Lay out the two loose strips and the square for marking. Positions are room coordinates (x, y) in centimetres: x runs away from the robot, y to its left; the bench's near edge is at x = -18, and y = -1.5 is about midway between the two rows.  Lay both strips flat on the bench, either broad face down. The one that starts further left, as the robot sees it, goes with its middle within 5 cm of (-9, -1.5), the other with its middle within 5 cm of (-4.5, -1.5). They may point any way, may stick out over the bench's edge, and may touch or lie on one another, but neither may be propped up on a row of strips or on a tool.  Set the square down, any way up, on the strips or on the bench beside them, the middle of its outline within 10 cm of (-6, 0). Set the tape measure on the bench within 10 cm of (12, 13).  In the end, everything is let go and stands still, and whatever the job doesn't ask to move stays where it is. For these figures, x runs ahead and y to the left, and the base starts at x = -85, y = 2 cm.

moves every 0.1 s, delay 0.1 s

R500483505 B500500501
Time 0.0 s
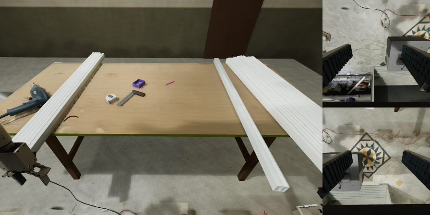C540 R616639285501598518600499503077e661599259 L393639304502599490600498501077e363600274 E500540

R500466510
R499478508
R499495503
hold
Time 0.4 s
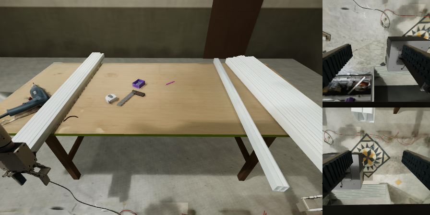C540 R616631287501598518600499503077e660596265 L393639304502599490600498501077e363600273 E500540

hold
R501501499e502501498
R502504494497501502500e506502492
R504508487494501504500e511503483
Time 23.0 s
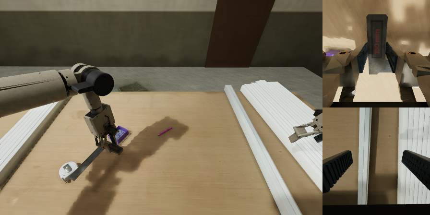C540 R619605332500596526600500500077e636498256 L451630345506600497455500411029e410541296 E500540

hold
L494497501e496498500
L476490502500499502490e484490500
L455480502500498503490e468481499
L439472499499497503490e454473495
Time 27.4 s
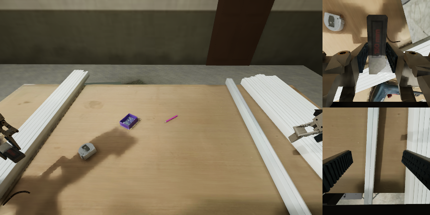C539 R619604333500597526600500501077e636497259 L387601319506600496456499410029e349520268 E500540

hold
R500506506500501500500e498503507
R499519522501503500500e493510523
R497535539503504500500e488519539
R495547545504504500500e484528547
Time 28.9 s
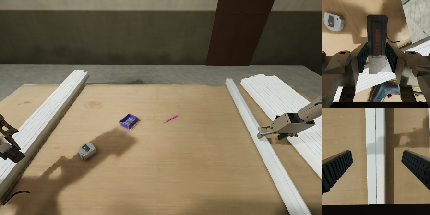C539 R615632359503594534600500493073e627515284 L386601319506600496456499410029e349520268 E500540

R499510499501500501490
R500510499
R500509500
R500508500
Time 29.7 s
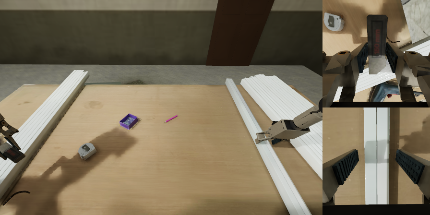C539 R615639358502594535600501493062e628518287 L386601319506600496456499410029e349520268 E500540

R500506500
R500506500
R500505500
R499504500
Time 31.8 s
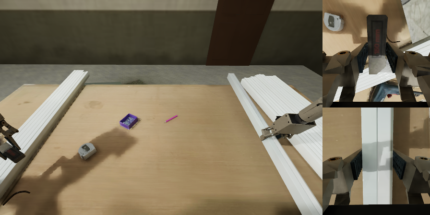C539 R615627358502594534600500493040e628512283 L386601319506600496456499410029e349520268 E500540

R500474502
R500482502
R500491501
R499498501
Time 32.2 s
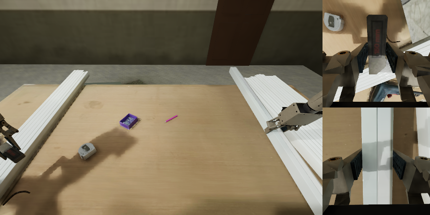C539 R616619358502594534600501493040e628508279 L386601319506600496456499410029e349520268 E500540

hold
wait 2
R484500500500496500490e494500503
R439503498499486502490e480500509
R388507488498475505490e464502515
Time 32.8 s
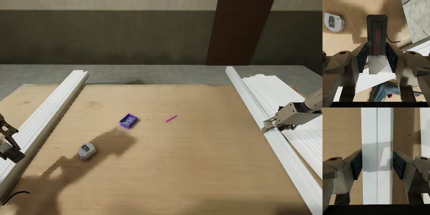C539 R603620358497594534600502503040e622509281 L387601319506600496456499410029e349520268 E500540

R352510467498466507490e452504516
R336511440496461508490e445507515
R341510416494461509490e443510512
R364506404494466510490e449511507
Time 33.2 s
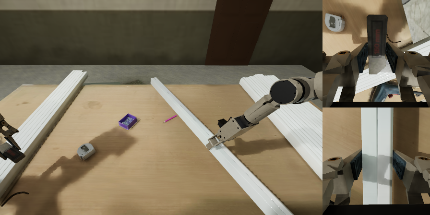C539 R533624333469593518581516556040e602511286 L386601319506600496456499410029e349520268 E500540

R401501411494473509490e461509503
R444499443496484505490e477506500
R481500480499495502490e491502500
R497500497
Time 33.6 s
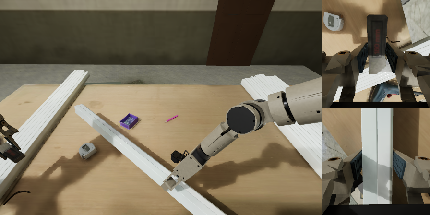C539 R505624307458591503562526574040e589514287 L386601319506600496456499410029e349520268 E500540

hold
hold
hold
R501505500
R501511500
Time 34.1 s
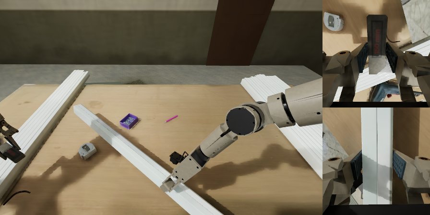C539 R506625307458591503562526574040e589515288 L386601319506600496456499410029e349520268 E500540

R500513499499500500490
R500513499
R501513500499500500490
R500512500498500501490
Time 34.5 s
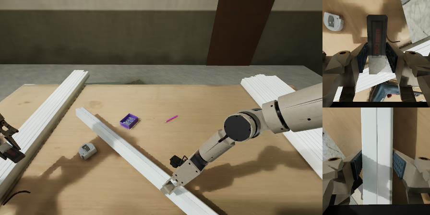C539 R506631307458591502562527574040e589518290 L386601319506600496456499410029e349520268 E500540

R500511500
R500510500
R500510500
R501510499499500501490
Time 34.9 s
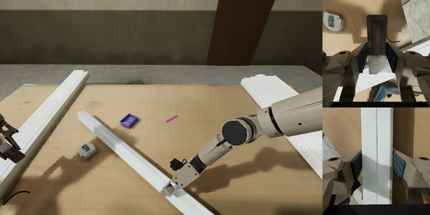C539 R506635307457590501562529573040e589522293 L386601319506600496456499410029e349520268 E500540

R501509499
R500508500499500501490
R500507500
R500506500499500501490
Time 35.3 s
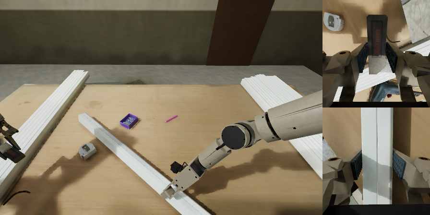C539 R506639307455590500561531573040e590526295 L386601319506600496456499410029e349520268 E500540

R500504500
R500503500499500501490
R500502500499500500514
hold
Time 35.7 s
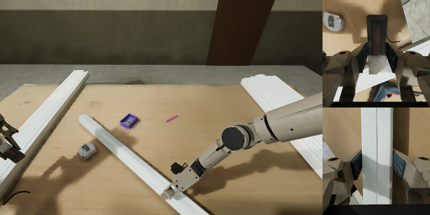C539 R506641307455589499561532572041e591528296 L386601319506600496456499410029e349520268 E500540

hold
R500500500500500500492
R500500500500500500490
R500500500500500500493
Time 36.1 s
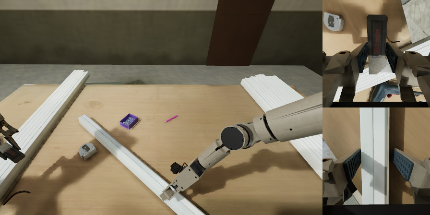C539 R506640307455589498561532572045e591528296 L386601319506600496456499410029e349520268 E500540

hold
hold
hold
R502500501494500505500
R503499503488500510500
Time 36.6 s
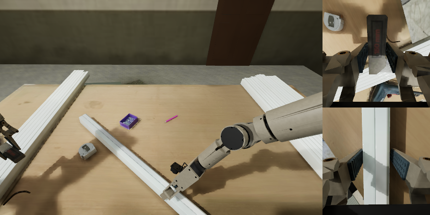C539 R506640307452587495560537571045e595532298 L386601319506600496456499410029e349520268 E500540

R504498505487501511500
R504497506487501512500
R504497506487500512500
R505497507487501511500
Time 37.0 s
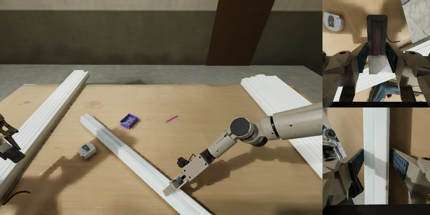C539 R508639309437575478551561561044e608547303 L386601319506600496456499410029e349520268 E500540

R506497508487501511500
R506498508488500510500
R504499505493501506500
R503500504
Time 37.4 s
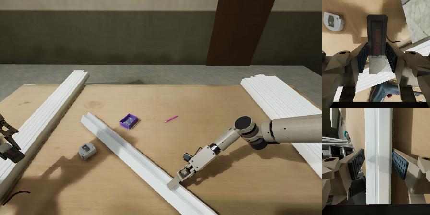C539 R510638312428561467542576549044e614559304 L386601319506600496456499410029e349520268 E500540

R503499504
R504497505e497494500
R504497505e497493500
R504498505
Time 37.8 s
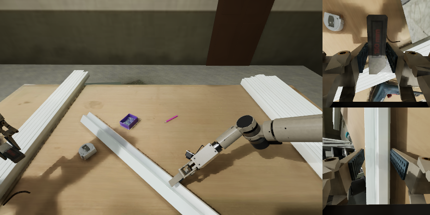C539 R512637314427561467542577549044e614559304 L386601319506600496456499410029e349520268 E500540

R503498504
R507491509
R512483514
R508490509
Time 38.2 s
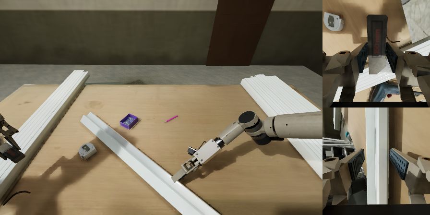C539 R515633317428561467542577549044e615557304 L386601319506600496456499410029e349520268 E500540

R502498503
hold
hold
hold
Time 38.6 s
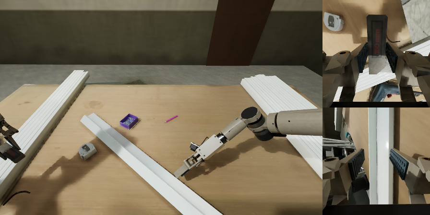C539 R516633318428561467542576549044e615556304 L386601319506600496456499410029e349520268 E500540

R494500497
R489500493
R489499492
R491499494
R492500493
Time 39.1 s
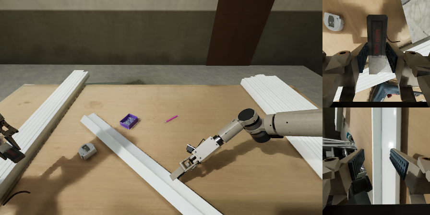C539 R511632316427561467542577549044e613556304 L386601319506600496456499410029e349520268 E500540

R492501490
R491501489
R493501492
R494500493
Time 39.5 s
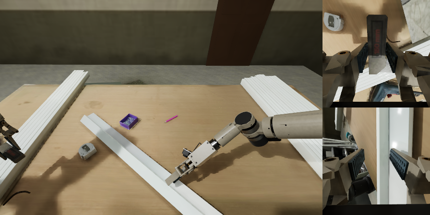C539 R508633312427561467542577549044e612555304 L386601319506600496456499410029e349520268 E500540

R493500491
R493500491
R494500492
R495500493
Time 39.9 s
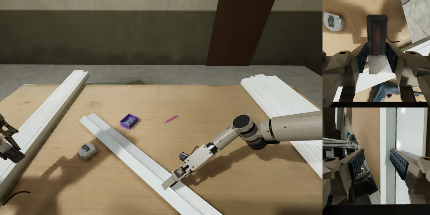C539 R505633308427561467542577549044e612555304 L386601319506600496456499410029e349520268 E500540

R495499494
R500493501
R506488506
R509491506
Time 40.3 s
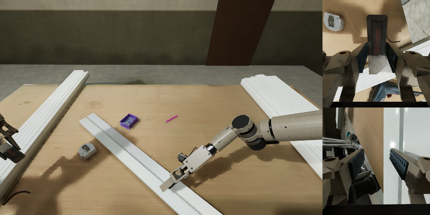C539 R505630308428561467542577549044e612553304 L386601319506600496456499410029e349520268 E500540

R511494505502500499500
R512495505503500498500e506486497
R512495505
R512495504502500498500
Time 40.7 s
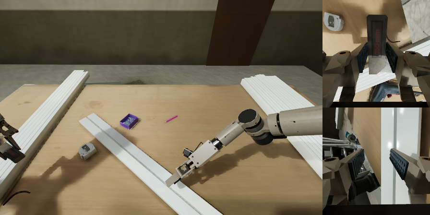C539 R510628310429562468543575551044e615549303 L386601319506600496456499410029e349520268 E500540

R507497502
R507497503
R511495504501500499500
R512494504502500498500
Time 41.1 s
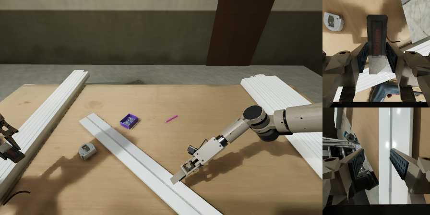C539 R514626311430565470544573553044e617545302 L386601319506600496456499410029e349520268 E500540

R512495504502500498500
R512495504502500499500
R512494504502500499500
R511495504502500498500
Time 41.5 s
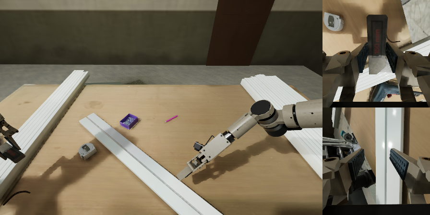C539 R519623313431567472546570555044e620541301 L386601319506600496456499410029e349520268 E500540

R511494504
R511493504502500499500
R511494504503500498500
R511494504
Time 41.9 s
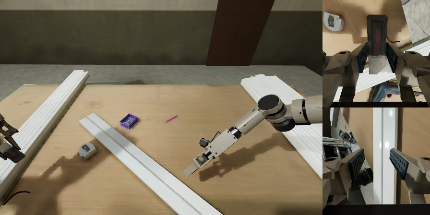C539 R524621315433570474548567557044e623538299 L386601319506600496456499410029e349520268 E500540

R511493504501500498500
R512493504502500498500
R511494504502500499500
R522486508504500497500
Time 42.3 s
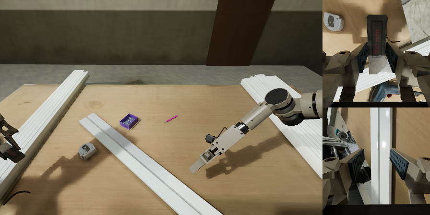C539 R528618316435572475549565558044e626532297 L386601319506600496456499410029e349520268 E500540

R533476511506500495500
R531475511506500495500
R527477510505500496500
R520481508504500497500
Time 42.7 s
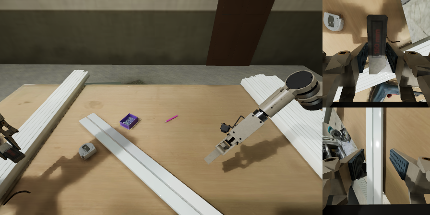C539 R542607321440578481553556564044e630524291 L386601319506600496456499410029e349520268 E500540

R514486506503500498500
R507493503
hold
hold
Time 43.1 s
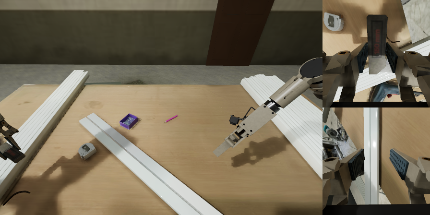C539 R545604322441579483554553565044e632521289 L386601319506600496456499410029e349520268 E500540

hold
L501499502e500500500
L504499507501497501490e505499504
L509501513501493503490e513497510
L515502518501489504490e522496516
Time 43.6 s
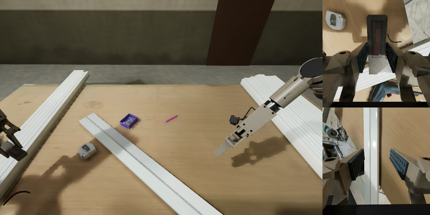C539 R545604322442579483554553565044e632521289 L388601322504600497462499408029e353520271 E500540

L521503523502487504490e528496520
L527504526502486504490e535498523
L535507527502484504490e542502526
L544511527503483504490e547506526
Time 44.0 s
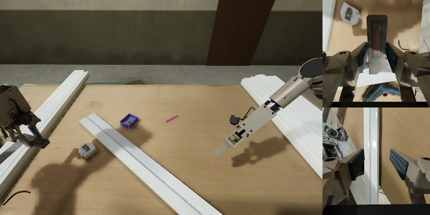C539 R545604322442579483554553565044e632521289 L400602334498600501485501401029e368520280 E500540

L552515525503483503490e551510525
L559520521503484502490e555514523
L566524515503484500490e556518519
L570526508502484499490e556522514
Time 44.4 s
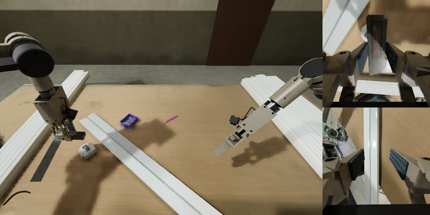C539 R545604322442579483554553565044e632521289 L426611344495600505513506401029e391526290 E500539

L573528501502485498490e556525510
L574529493501486496490e552526504
L571529486500487496490e549526500
L568528481499488496490e545526496
